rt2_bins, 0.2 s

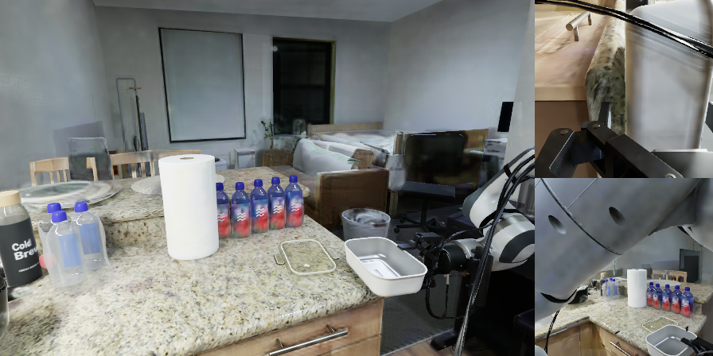R 441 -156 29, 31 95 0, 1 0 100, 86. Camera 11 424 414, 87 -44 -23, -45 -89 -2

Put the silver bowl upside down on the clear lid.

0 128 128 128 127 128 128 126
